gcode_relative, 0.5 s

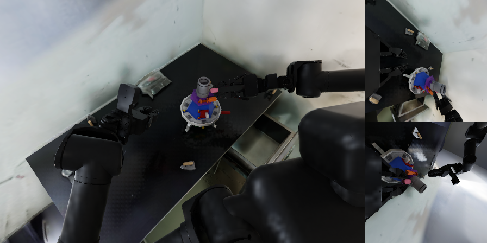R 452 81 201, 22 96 -20, 80 -6 59, 15. L 416 336 181, 63 -52 -58, -64 -77 0, 17. Camera -29 326 767, 54 -12 -83, -21 -98 1

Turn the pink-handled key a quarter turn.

T1 G91 G1 X-0.9 Y-0.2 Z-0.2 A0.6 B16.3 C-0.4 S0.0
T2 G91 G1 X0.0 Y0.0 Z0.0 A0.0 B0.0 C0.0 S18.3
